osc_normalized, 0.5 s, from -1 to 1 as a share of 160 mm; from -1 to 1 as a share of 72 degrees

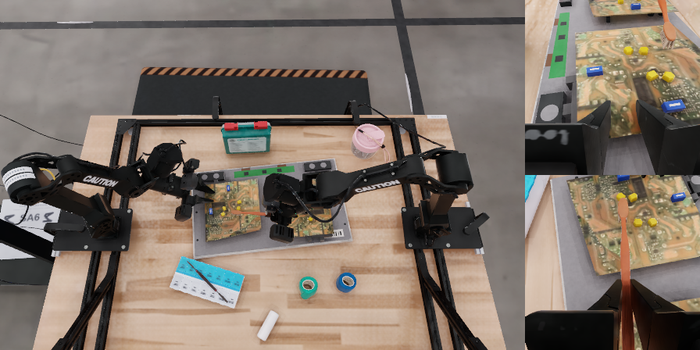R 22 -8 83, 5 55 -84, 99 -11 -1, 7. L 90 167 47, -5 -81 -59, -100 7 -1, 22. Camera -295 6 1027, 42 1 -91, 0 -100 -1

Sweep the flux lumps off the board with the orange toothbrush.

[0.002, -0.007, -0.100, 0.000, 0.000, 0.000, 1.00, -0.003, -0.002, 0.000, 0.000, 0.000, 0.000, 0.45]
